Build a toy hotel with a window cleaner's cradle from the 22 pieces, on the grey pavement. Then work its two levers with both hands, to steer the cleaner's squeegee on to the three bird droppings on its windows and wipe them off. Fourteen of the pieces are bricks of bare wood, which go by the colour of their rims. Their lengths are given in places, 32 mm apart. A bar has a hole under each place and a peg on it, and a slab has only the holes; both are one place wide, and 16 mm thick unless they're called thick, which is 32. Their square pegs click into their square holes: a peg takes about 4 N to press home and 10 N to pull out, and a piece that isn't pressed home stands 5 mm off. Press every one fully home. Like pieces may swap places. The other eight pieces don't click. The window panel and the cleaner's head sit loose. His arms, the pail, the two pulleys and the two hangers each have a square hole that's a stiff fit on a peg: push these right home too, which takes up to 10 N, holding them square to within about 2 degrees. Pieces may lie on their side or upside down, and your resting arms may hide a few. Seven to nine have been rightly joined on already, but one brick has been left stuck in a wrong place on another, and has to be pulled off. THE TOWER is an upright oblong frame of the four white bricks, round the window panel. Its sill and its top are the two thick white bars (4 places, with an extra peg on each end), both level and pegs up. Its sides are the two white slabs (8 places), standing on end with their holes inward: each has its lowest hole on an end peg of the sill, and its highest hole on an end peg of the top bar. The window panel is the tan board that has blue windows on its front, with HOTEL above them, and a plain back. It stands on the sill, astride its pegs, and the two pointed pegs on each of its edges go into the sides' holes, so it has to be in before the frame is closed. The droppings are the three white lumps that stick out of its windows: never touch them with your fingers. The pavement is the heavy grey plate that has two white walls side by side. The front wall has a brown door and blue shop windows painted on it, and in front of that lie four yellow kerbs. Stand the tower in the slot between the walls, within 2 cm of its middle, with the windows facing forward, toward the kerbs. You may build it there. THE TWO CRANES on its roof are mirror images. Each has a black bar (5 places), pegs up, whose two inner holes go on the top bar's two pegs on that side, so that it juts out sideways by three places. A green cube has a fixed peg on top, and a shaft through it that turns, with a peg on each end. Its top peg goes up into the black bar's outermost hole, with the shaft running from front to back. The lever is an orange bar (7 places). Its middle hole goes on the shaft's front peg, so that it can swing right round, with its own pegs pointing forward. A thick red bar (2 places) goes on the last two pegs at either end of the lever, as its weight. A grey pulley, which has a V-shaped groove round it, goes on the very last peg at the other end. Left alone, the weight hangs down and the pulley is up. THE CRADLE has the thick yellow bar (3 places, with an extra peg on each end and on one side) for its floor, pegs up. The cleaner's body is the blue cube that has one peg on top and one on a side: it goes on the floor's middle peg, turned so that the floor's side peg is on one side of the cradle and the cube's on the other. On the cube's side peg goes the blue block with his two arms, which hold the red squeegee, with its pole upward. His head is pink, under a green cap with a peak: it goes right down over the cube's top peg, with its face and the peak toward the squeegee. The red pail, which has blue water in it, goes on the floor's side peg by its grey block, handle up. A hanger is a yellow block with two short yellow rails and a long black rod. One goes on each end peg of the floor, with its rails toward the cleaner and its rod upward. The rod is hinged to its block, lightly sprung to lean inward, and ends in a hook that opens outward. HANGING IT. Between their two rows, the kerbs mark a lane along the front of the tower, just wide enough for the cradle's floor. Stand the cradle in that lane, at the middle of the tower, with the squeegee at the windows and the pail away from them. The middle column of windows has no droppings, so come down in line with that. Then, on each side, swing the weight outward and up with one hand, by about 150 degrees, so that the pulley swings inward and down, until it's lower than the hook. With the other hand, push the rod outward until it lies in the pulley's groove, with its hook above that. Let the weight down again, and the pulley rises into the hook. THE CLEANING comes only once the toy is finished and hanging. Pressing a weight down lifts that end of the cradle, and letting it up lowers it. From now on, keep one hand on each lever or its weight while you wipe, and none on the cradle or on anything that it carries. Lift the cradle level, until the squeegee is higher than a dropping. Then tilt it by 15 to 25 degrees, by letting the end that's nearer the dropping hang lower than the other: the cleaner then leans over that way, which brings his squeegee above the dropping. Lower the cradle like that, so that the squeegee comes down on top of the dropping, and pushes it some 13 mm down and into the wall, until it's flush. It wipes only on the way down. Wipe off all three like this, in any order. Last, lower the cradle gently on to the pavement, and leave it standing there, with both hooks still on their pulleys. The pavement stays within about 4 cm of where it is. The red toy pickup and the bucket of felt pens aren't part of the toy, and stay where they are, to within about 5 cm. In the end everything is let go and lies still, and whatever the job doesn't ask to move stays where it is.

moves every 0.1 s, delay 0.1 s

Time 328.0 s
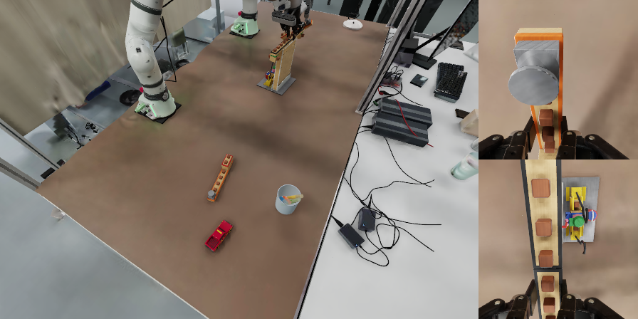C555 R567647550516596523417500556031e441565502 L594672632540588527482537409032e522545700

R498509500 L496481465489508484490
R498509500 L494481462488509484490
R498509500 L494484466489508487490
R498509500 L489483463487509487490
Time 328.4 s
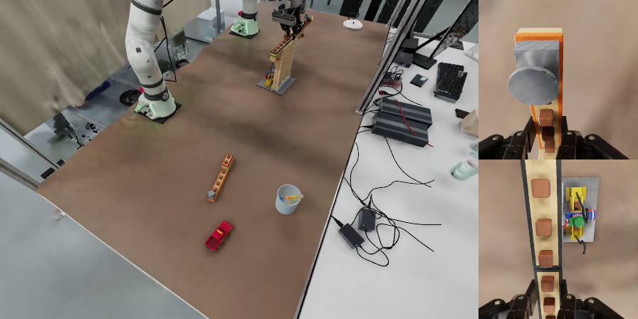C555 R567647550516596523417500556031e441565502 L594666622555582517479533408031e518544701

R498509500 L486482460485510487490
R498509500 L486484464486509489490
R498509500 L481484462486510490490
R498509500 L477484460484511490490
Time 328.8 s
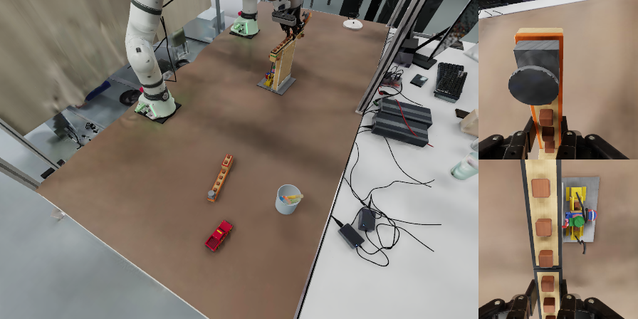C555 R567647550516596523417500556031e441565502 L592661612566575503473527408031e515544702

R499509500 L477485462485510491490
R498509500 L473486462484511492490
R498509500 L469486461483512493490
R499509500 L470488464484512495490
